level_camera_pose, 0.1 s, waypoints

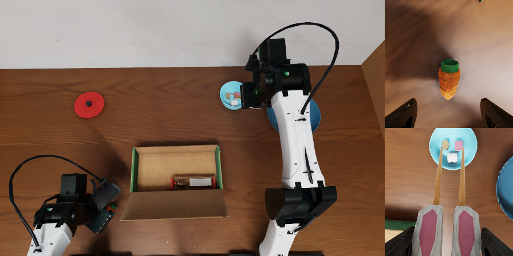R 187 648 383, -3 93 35, 100 1 8, 54. L -272 835 83, 11 98 14, 81 -1 -58, 54. Camera 896, 1 91 41, 100 -1 0
R547662346497593535600501508054 L432709271511598514581499442054

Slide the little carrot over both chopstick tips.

R546662346496594534600501508053 L432715271511599512582498443055
